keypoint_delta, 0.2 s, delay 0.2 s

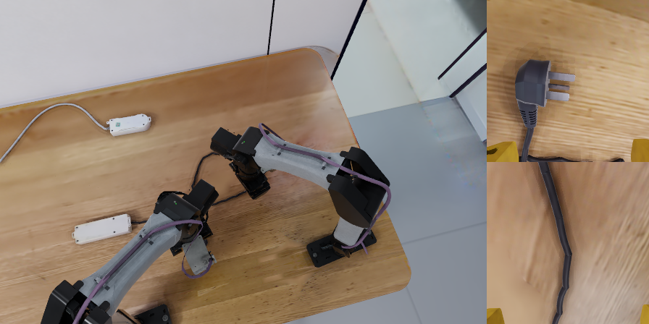R 17 849 273, 0 100 -2, 56 -2 -83, 67. L -143 843 107, -5 99 -9, -86 -9 -50, 55. Camera 942, 0 93 37, 100 0 0

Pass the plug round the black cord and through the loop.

R500499500498499505502500497 L506500509515507520508495516
